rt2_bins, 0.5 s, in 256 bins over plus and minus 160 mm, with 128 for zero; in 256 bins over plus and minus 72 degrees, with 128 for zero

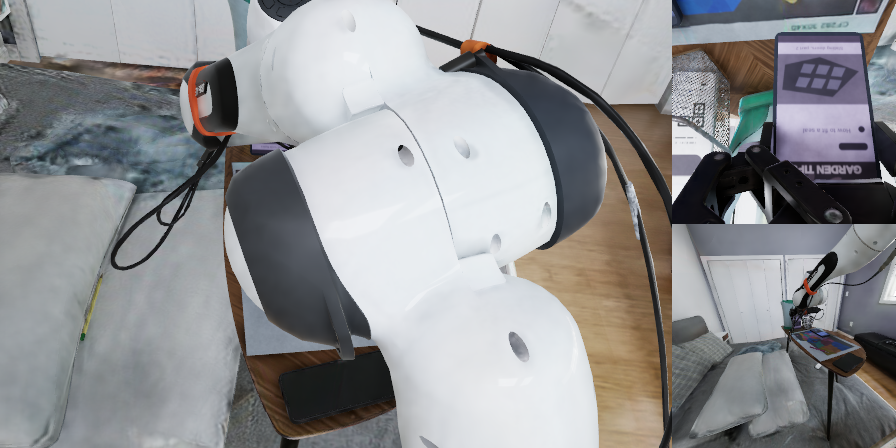R 727 146 133, 59 -1 -81, 2 100 0, 75. Camera -111 202 702, 70 -15 -70, -12 -99 10

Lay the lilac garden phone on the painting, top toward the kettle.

0 128 128 129 128 128 128 76
